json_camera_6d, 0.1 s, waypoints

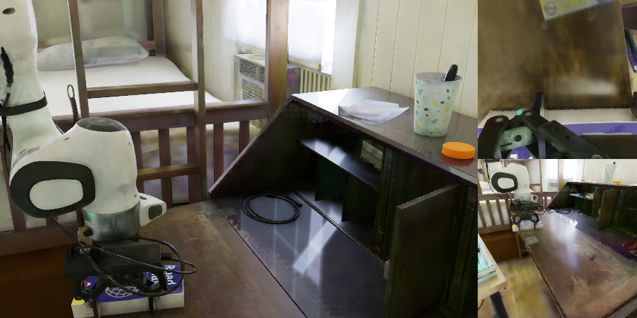R -195 268 831, 2 93 37, -99 6 -11, 88. Camera 543, 0 -94 -35
{"arm": {"position": [-0.195, 0.268, 0.831], "rotation": [0.124, 0.360, -0.924, -0.992, 0.063, -0.109], "gripper": 0.088}}

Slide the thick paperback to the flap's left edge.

{"arm": {"position": [-0.201, 0.252, 0.887], "rotation": [0.066, 0.352, -0.934, -0.998, 0.022, -0.062], "gripper": 0.088}}
